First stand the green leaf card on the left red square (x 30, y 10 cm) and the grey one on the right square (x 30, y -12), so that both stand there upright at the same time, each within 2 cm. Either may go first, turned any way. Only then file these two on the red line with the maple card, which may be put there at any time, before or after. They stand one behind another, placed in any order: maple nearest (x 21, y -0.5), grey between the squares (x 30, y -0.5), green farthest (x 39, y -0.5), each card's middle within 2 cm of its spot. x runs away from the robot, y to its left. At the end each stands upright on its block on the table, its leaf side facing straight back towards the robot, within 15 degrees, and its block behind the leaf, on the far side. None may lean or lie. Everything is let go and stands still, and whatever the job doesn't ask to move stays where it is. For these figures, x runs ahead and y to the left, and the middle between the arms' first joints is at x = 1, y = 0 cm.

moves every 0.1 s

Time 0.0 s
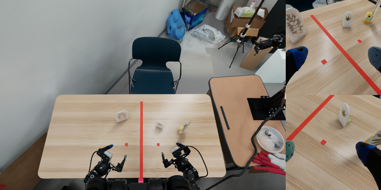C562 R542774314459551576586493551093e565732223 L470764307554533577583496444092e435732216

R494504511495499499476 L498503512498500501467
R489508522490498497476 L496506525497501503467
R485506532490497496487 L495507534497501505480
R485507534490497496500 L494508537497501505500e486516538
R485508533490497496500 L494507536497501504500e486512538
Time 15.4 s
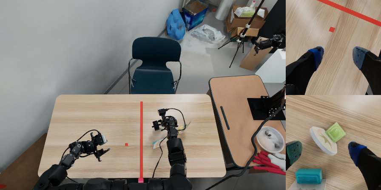C562 R533801359480593531594509532069e545736291 L452771314562573528541500409045e406708254

R499506502499500499460
R500502500499500499460
R500500500500499500460
R501500500500499500463
R501500500500500500476
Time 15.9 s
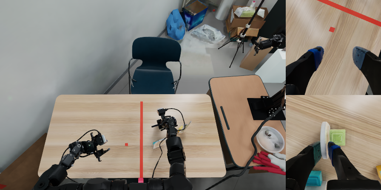C562 R532802359480593530594509532006e544735293 L452771314562573528541500409045e406708254

R501500500500500499493
hold
hold
hold
R501497500
R501493500
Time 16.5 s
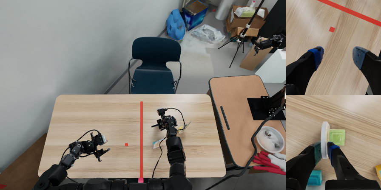C562 R532801360481593530594509533005e544735293 L452771314562573528541500409045e406708254

R500488501
R502486499
R502491499
R501497500
R502501498
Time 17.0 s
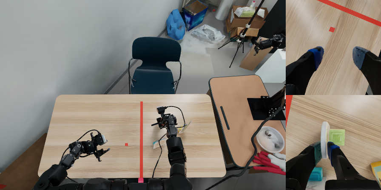C562 R532796360481593531594508534005e545736291 L452771314562573528541500409045e406708254

R502502498
R502502498
R502501498
R502501499
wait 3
R491500495500496500496
R482500489500491500496
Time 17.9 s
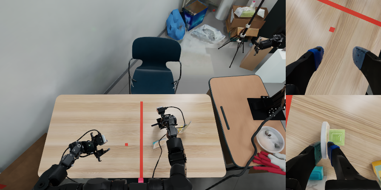C562 R531797359481593530593508535005e545737290 L452771314562573528541500409045e406708254

R471500484500486501496
R466500481500483501496
R471500485500486500496
R470500485500486500496
R467499482500484500496
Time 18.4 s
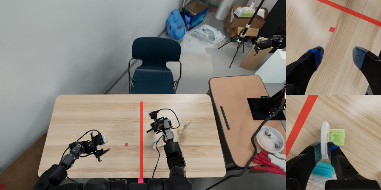C562 R519796351474593525583508555005e544740286 L452771314562573528541500409045e406708254

R470500484500486501496
R472500482500486500496
R471499478500484500496e503503495
R474499482500486501496e505501498
R481500480500486499496
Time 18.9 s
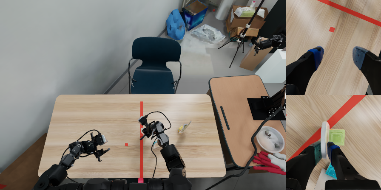C562 R506796343468593517568510573005e544742283 L452771314562573528541500409045e406708254

R484500474500483498496
R485501479500487500496
R488500477500487500496
R490500470500484499496e516500492
R490500475500487500496e516498496
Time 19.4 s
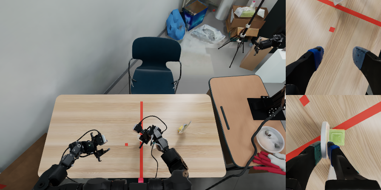C562 R500795331465593509548510587005e547744280 L452771314562573528541500409045e406708254

R497501475501488499496
R497499469501485500496
R496501471499487500496
R498501470499487500496e518495495
R500500465500485500496e523493495
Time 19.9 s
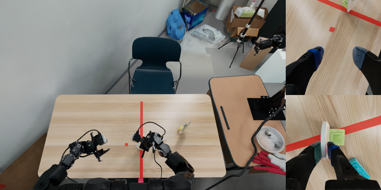C562 R500795318464593502529510595005e555743276 L452771314562573528541500409045e406708254

R501500471501487499496
R498501471500487500496
R499504464500484500496
R500504471499487500496e514493498
R499507479499491501496e512492503
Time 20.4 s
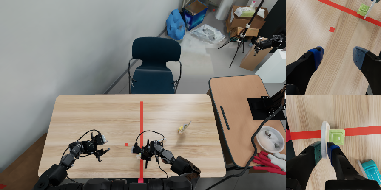C562 R501797303464593493509511599005e562741273 L452771314562573528541500409045e406708254

R500510485501492500496
R500512489501495499496
R499512494
R499510496e502495508
R499508496e503494510
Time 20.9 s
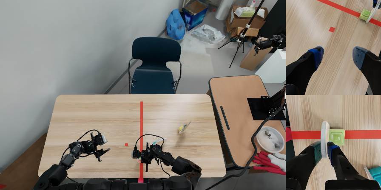C562 R500802300464593492504510599005e563740274 L452771314562573528541500409045e406708254

R500503501501498500540
R502501502501499499540
R501501500500500500532
R500500500500500500512
hold
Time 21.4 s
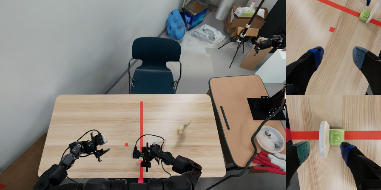C562 R500802300464593492503510599045e564739276 L452771314562573528541500409045e406708254

hold
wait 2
R502492501
R504484500500500501500
R507474501501500503500
R508468502501500504500
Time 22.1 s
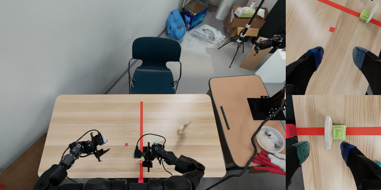C562 R503796299463592491503511599045e567737276 L452771314562573528541500409045e406708254

R505478503e513488503
R501491503e505493504
hold
hold
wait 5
R505497502501505502500
